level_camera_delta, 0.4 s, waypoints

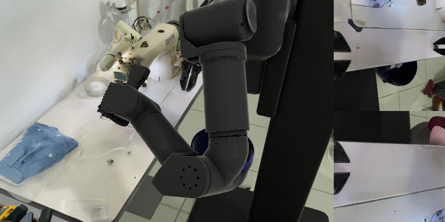R 74 772 1187, -25 83 -50, -90 -1 44, 15. L -60 688 861, 32 75 58, 87 0 -49, 13. Camera 794, 0 60 80, 100 0 0

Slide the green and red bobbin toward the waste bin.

R529502556501513499499 L500500500500500500499
